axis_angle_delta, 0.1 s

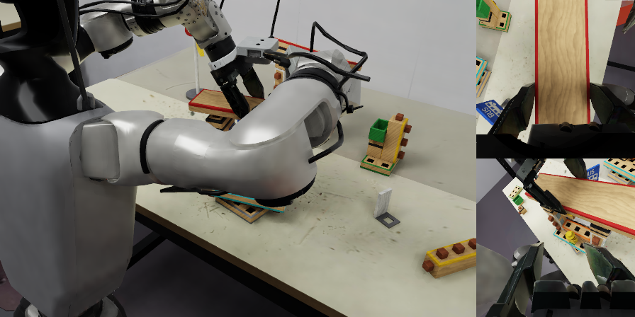R 238 -164 220, 27 73 -62, 72 -58 -37, 50. L 310 -92 196, 15 -50 -85, -97 -26 -2, 63. Camera -253 -467 541, 67 49 -55, 59 -81 0

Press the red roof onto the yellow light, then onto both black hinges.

right position: 0.0 0.0 0.0; rotation: 0.90 -0.22 0.39 0.1; gripper: 5.0
left position: -0.1 0.0 -0.2; rotation: -0.31 -0.21 -0.93 0.2; gripper: 2.3
